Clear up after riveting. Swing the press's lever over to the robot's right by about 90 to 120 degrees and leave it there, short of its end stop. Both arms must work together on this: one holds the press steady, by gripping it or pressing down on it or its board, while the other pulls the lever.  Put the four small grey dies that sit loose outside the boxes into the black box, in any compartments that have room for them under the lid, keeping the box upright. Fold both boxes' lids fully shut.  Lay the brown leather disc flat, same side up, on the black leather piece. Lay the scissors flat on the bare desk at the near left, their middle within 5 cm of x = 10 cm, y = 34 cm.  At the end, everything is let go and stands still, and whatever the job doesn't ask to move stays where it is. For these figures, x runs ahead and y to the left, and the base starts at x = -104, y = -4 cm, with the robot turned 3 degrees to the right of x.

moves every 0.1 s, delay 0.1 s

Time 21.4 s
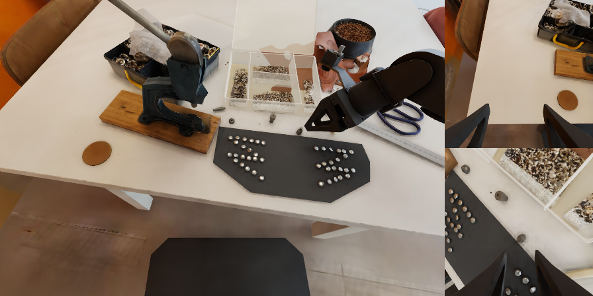C561 R547587312455588513576531557034e634537263 L393553299513567573599499483064e375552193

R499504500
R499504500
R499504500
R499504500
R500504500
R501503501
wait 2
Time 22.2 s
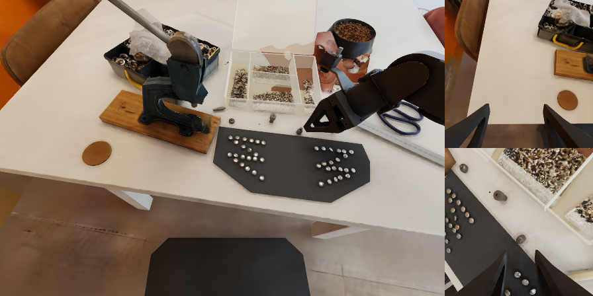C561 R547588312455588513577531556034e634538263 L393553299513567573599499483064e375552193

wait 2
R496508501
R492515502
R492515500
R495511500
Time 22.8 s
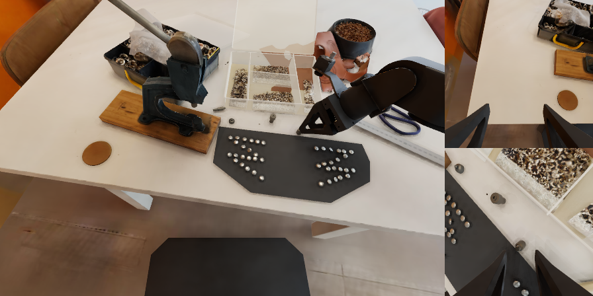C561 R545592313455588513576531557034e632540265 L393553299513567573599499483064e375552193

R499506502
R498506501
R498506500
R498507500
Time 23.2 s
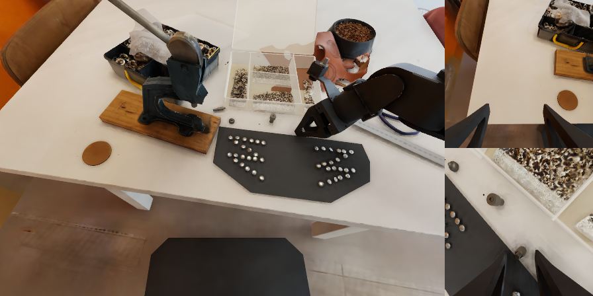C561 R544594313455588513576531557034e631541266 L393553299513567573599499483064e375552193

R498507499500500500495
R499507499499501500495
R499507498498500500490
R499506496498500500490
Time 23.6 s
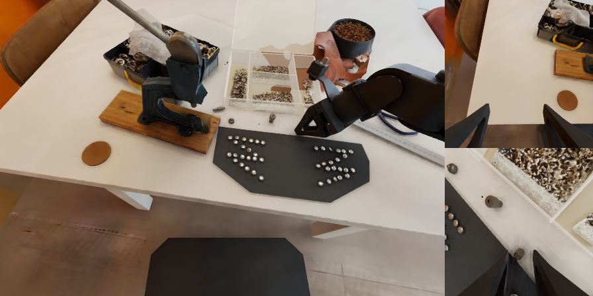C561 R545594314455588515577530557027e631541266 L393553299513567573599499483064e375552193

R499505496498500500490
R497504494498499501490
R497504494498499501491
R498503495499499500493
